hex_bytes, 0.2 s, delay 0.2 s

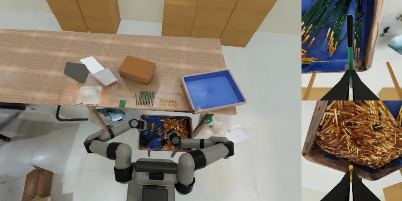R 211 1258 387, 28 95 17, -51 0 86, 3. L -25 1268 473, 2 96 29, -100 -1 10, 4. Camera 1214, 1 87 49, 100 -2 0

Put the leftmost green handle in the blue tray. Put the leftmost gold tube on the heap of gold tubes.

81E77F95A8667F7925FFF8457A99497E08077DCFFF
